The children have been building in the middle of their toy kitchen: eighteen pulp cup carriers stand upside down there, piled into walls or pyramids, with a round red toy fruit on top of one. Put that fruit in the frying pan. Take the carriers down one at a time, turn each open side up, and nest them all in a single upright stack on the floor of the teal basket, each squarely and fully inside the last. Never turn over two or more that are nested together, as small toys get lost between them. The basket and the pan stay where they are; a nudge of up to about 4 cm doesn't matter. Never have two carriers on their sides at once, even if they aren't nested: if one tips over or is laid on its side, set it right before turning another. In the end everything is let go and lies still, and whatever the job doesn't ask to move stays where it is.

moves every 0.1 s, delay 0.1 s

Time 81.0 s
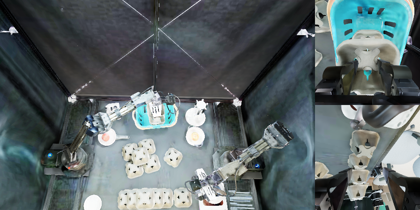C564 R550782259453584473527484405060 L504775371510599505486496599035

R497495498 L498509502497501504524
R497495498 L499499501499501501524
R497495498 L499494501500501500524
R498496498 L498491501500501499524
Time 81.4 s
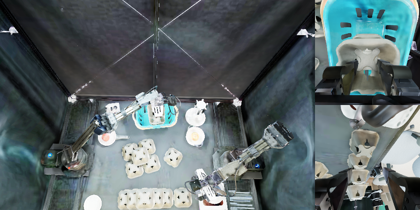C564 R549781258452583472527484405060 L505780372503600502487499599036

R499498499 L499491500500501498524
L499491501500500498524
L498491501500500499524
L497491501500500499524
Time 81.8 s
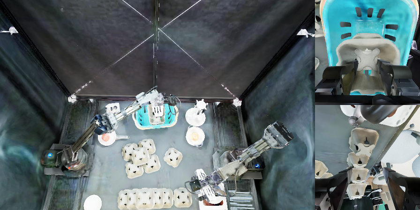C564 R549781258452583472528484405060 L505780372503600501487499599036

L499492500501500499524
L500493500501500499524
L500494500501500499524
L500495499500500499524
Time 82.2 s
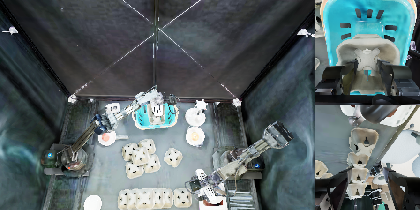C564 R549781258452583472528484405060 L504780372504600501487499599036

L500496499500500499524
L500499500500500500524
L500501500500500500524
L500501500500500500524
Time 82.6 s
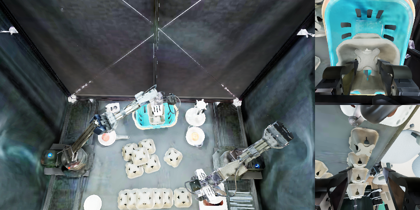C564 R549781258452583472528484405060 L504778372505600502487499599036

L500502500500500500524
L499502499500500501524
L500500500500500500524
L499500500500500500524
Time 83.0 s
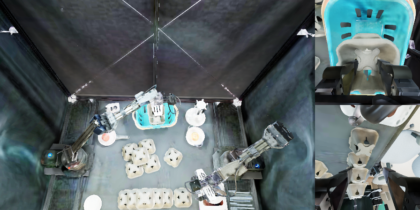C564 R549781258452583472528484405060 L504778372505600502487499599036

L500500499500500500524
R498504499501502496500 L500506500499500501524
R496508497503503493500 L500513500499500503524
R491518495507505484500 L500530500498500504524
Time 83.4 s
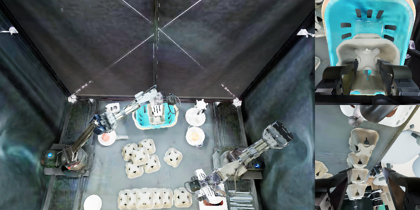C564 R549781258454585473526484405060 L504778372504600502487499599036

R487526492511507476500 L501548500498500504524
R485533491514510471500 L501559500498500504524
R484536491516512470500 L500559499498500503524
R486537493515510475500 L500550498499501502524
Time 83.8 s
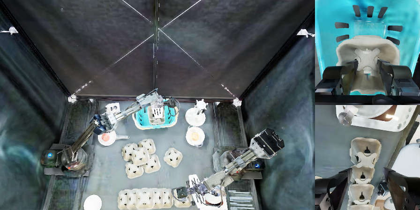C564 R545791255479597488514491401060 L504790372502600501487500599036

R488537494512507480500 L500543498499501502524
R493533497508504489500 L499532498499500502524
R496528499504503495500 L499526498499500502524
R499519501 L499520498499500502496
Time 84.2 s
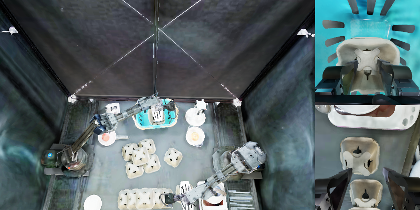C564 R541805253501600502505502400060 L505800372502600501487500599036

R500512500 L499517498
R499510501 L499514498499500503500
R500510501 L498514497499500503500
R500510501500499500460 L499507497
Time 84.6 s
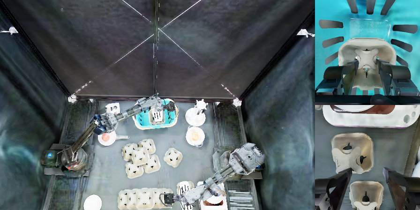C564 R541806253501600503503503400061 L504802373502600501487500599033

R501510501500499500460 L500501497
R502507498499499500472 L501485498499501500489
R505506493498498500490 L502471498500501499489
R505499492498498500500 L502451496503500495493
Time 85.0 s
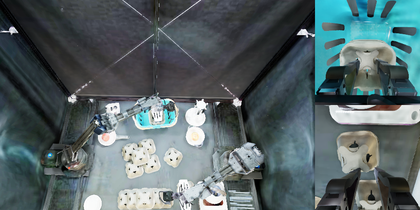C564 R540806256501600505502505400025 L504800372500600500487500599026

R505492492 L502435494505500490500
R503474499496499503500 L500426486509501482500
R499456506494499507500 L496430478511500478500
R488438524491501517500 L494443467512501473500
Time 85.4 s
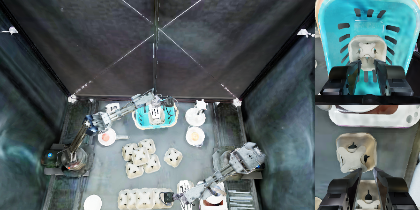C564 R541803254500600502504502400022 L502780370513599506486495599022

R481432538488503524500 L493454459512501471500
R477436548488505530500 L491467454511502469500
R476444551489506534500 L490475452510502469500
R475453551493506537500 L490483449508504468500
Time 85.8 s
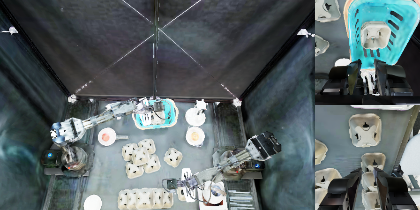C564 R533781265471595489503490401022 L498763357547586520483487598022

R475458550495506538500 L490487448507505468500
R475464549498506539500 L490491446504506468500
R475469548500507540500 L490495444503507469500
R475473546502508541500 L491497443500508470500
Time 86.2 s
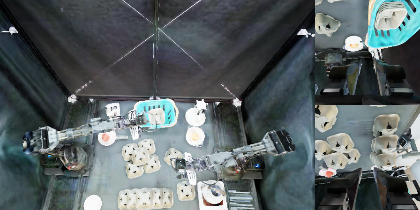C564 R523766281431571488504486401022 L493756340577559523482486597022

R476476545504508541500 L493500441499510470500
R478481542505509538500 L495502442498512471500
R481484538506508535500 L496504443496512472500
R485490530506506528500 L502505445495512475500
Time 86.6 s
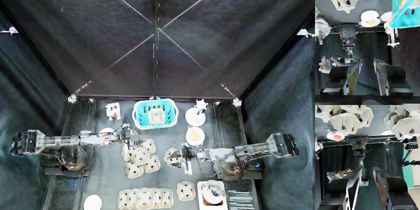C564 R514756295405531497500492400022 L489753320596525512490493599022

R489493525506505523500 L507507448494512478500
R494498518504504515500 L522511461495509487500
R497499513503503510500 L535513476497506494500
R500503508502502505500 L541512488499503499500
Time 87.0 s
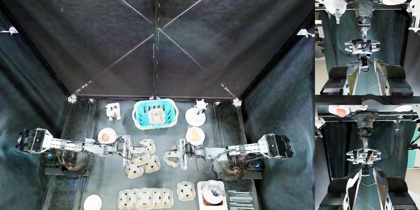C564 R509753302400505503497498400022 L492752305600500499501499600022

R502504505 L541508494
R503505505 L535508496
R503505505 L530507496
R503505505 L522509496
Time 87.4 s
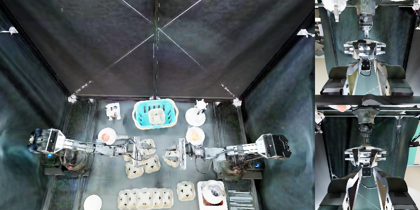C564 R508752303400501504496499400022 L503753304600498498502500600022

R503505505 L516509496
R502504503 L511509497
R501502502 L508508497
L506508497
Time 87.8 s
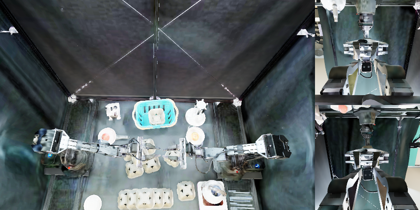C564 R509753304400501505495499400022 L507753304600498498502500600022

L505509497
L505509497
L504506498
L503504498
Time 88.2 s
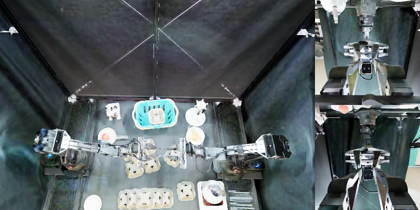C564 R509753304400501505495499400022 L508754303600500498502500600022

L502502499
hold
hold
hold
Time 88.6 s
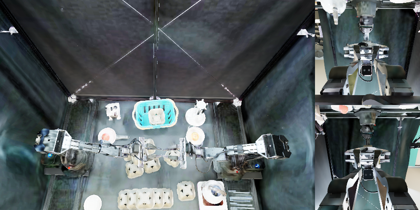C564 R509754304400502505495499400022 L508755303600500498502500600022

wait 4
R506499499499500499539 L492499500
R513500498499500499539 L485499500
R529503492498498494527 L464499500
R541505486497496490507 L447498502
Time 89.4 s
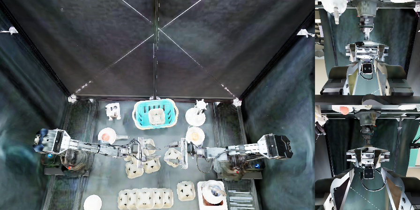C564 R512754304400503505495499400057 L506755303600500497503500600022

R550511473496492481500 L434497502
R555516463495489475500 L428497503
R554521457496486469500 L435499503
R552523456498485467500 L445502504
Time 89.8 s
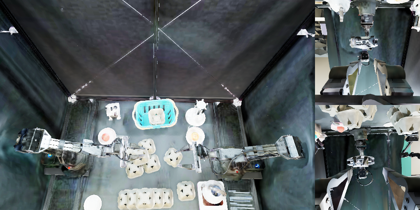C564 R529757295403525496502493400060 L484751304600498497503501600022

R547520454499484466500 L462505503
R544516454499484466500 L474507502
R539513457502484470500 L487509501500499503500
R534512462504485473500 L494509501500499503500
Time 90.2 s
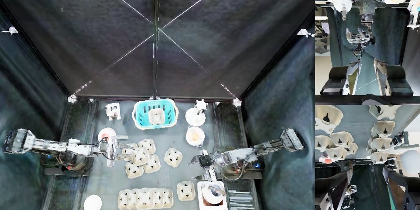C564 R546765280424561480516488402060 L472749304600497497503501600022

R526510468505488478500 L497510501500500503500
R521507473505490481500 L498510501
R513504481504493487500 L498510502501499503500
R508501487503496492500 L498509503500499503500
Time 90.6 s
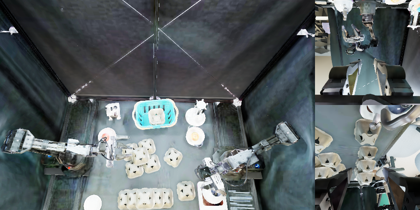C564 R556770270446580475526488404060 L471750304600498497503501600022

R503498492501498496500 L499507502
R501497495 L499505500
R499497496 L500502501
R498496497 L500502502
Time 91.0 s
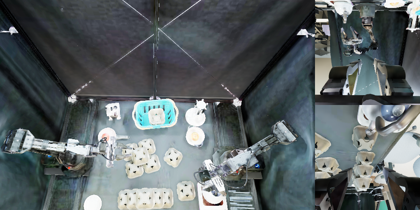C564 R557771268451583475527488405060 L471751304600500497503501600022

R498496497
R499497497
R499498498
R500498498
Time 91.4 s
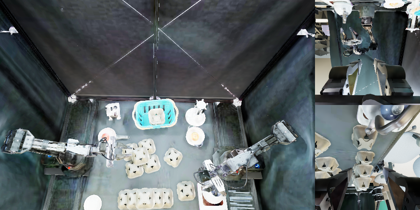C564 R557770268451583475527488405060 L471752304600500498502501600022

R500499498
hold
hold
hold
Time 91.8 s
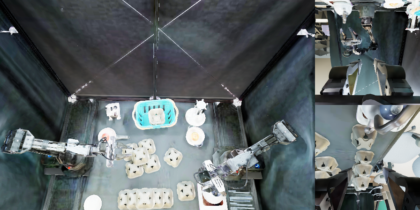C564 R557770268451583475528488405060 L471752304600500498502501600022

hold
R498505499501501498500
R496509498502501495500
R491522495505503488500
R487532494508505482500
R484542492510507477500
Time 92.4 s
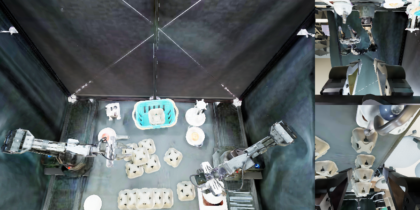C564 R555775266459589479525489404060 L471752304600500498502501600022

R482547490512507475500
R483548491513507475500
R484546492512506477500
R488541494509505483500
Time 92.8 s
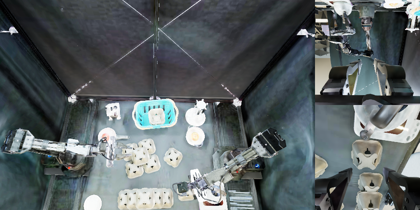C564 R549792263487599494515496401060 L471752304600500498502501600022

R492538496507504488500
R496531499504503493500
R498525500502501497500
R499516500
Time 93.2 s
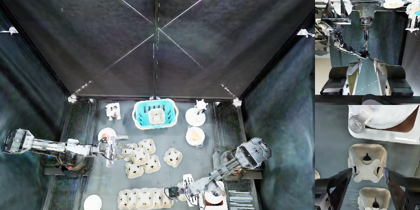C564 R547805262502600502511502401060 L471752304600500498502501600022

R501510501
R503505502
R504502503
R505501504500501500461
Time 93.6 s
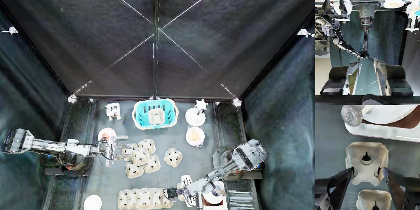C564 R545809261501600503511503401060 L471752304600500498502501600022

R505501503500501500461
R504500503500501500468
R505500503500501500469
R505500503500501500469
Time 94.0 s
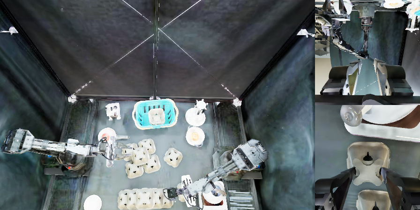C564 R545809261501600502511502401054 L471752304600500498502501600022

R504500503
R504500503
R502493502
R501486502
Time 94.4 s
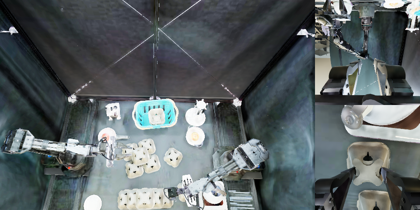C564 R546809262501600502510502401054 L471752304600500498502501600022

R495467506498501504490
R488451509495502509490
R477436519492504518490
R470430529490505525490
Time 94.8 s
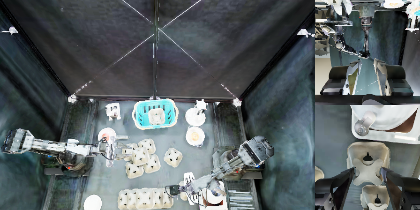C564 R547799264497600500509500400054 L471752304600500498502501600022

R465433536489506532490
R465440539490506535490
R464450540493506538490
R464454539495506539490
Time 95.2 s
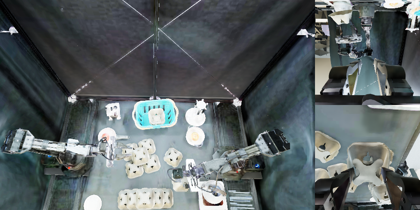C564 R536778275461591490504491401054 L471752304600500498502501600022

R464460538498506540490
R465463539499507541490
R465468537502507542490
R466471537503508542490
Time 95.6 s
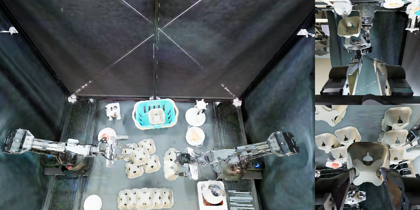C564 R524765288423563492502489401053 L471752304600500498502501600022

R469475533505507539490 L507501499
R472479530506506536490 L514503498
R477485525506505530490 L531503497
R481487521505505525490 L544501495
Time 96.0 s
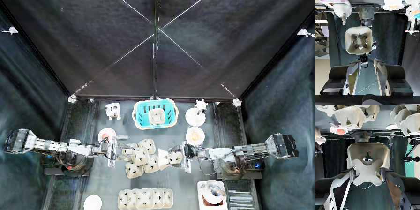C564 R514757299403522501498494400053 L474754305600501498502501600022

R487492515504503517490 L554499495
R491494511503503511490 L557497495
R495497507502502506490 L555495495501502498500
R497499504 L551494495
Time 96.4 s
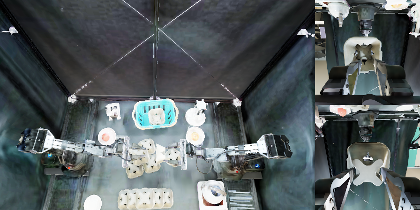C564 R510754303400503504496498400053 L491756304600502498502501600022

R498500503 L543492496
R498500503 L536492499
R498500503 L524492500
R498499503 L517492501
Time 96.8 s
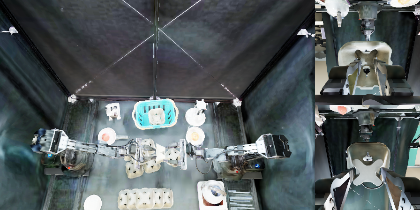C564 R510754303400502504496498400053 L505757302600502497503500600022

R498498503 L509490502
R498498502 L505491502
R499498501 L502490502
R499497500 L502491502
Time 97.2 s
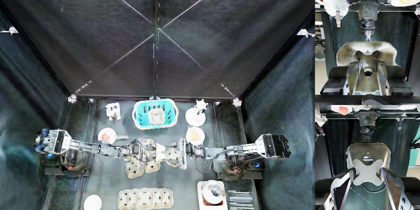C564 R509754304400502505495499400053 L508757302600502496504500600022

R499498500 L502491502
R499498500 L502490502
L501492501
L500494500
L500495500
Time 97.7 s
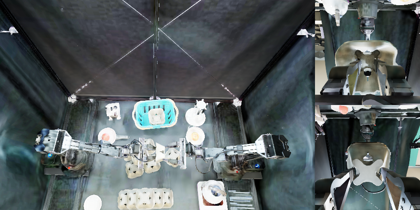C564 R509754304400502505495499400053 L508756302600502497503500600022

L500495500
L500496500
L500498499
hold
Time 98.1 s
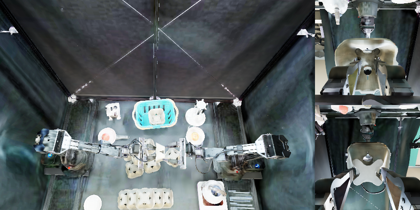C564 R509754304400502505495499400053 L508755302600501497503500600022

hold
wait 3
L500500500500500500538
L500500500500500500538
L500500500500500500526
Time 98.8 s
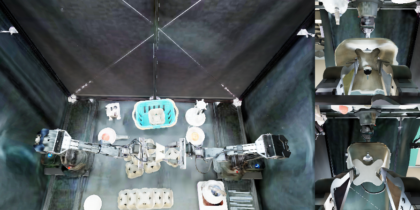C564 R509754304400501505495499400053 L508755303600501497503501600036

L500500499500500500523
L500500500500500500523
L500500500500500500523
R500499499500500500514 L500500500500500500523
R501499500500500500509 L500500499500500500523
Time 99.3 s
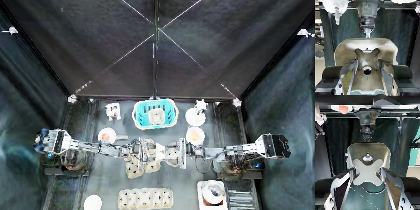C564 R509754304400501505495499400053 L508755303600501497503501600037

R507501500500500499508 L494500503500499500523
R514502499 L488500506501498501523
R529514502498501492500 L480502520503495508523
R541527503495501486500 L476505534504492515523
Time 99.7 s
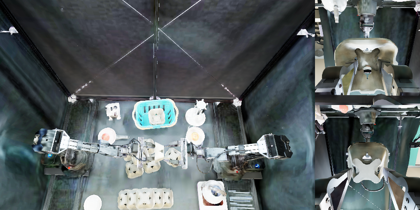C564 R512753304400502505495499400060 L506753304600501498502500600037

R546546506491503476500 L478507552505489524523
R545559508490505470500 L482509561505487531523
R539567508489506465500 L489507566504487535523
R534571509488507463500 L493505564502489535523
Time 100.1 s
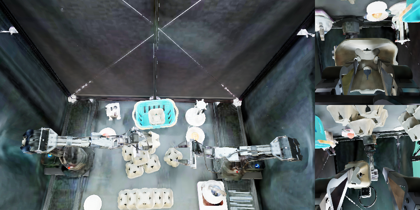C564 R526767306404529507489490401060 L501754321595529511490492599037

R529568509488508465500 L497507565501490537523
R525562509489509467500 L500512564499491538523
R518551507491508473500 L502516562496493539523
R512539505492507478500 L502517560494494539523
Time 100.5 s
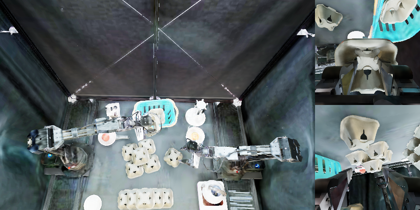C564 R535788308424564510474484405060 L501756343572566521484486598037

R508526503495504485500 L503521557491496538523
R506518502496503490500 L503525555489497538523
R503510501498502495500 L502529547487498534522
R501505500 L501531539487498530522
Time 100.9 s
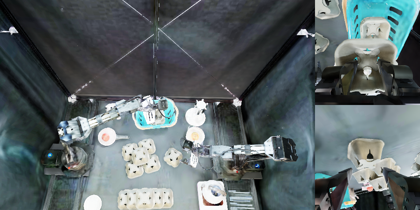C564 R538797309437577509466483407060 L503763362534593515486489598037

R500502500 L500532526489499522522
L499532517492500516522
L500523508495500509522
L500516503497500505522
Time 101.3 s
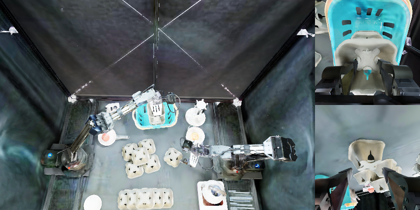C564 R538798310438578509465483408060 L504775372508600504487497599037

L499507501499500502522
L499501501500500501522
L499498501500500500522
L499499501500500500522
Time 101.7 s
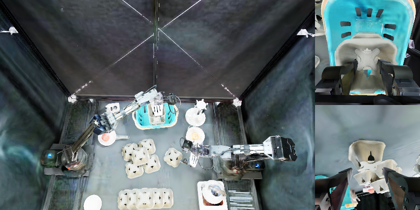C564 R539798310438578509465483408060 L505778372505600502487498599037

L499498501500500500522
L498498501500500500522
L499499501500500500522
L499499501500500500522
L499499500500500500522
L499499500500500500522
L500499499500501500522
L500498500500500500522
L500499499500500500522
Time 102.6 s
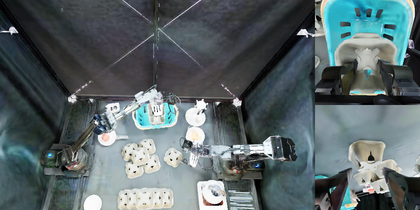C564 R539798310438578509465483408060 L504778372505600502487498599037

L500499500500500500522
L500499500500500500522
L500499500500500500522
R498501500499501496500 L501505500500500501522
R496501501498501492500 L501511500499500502522
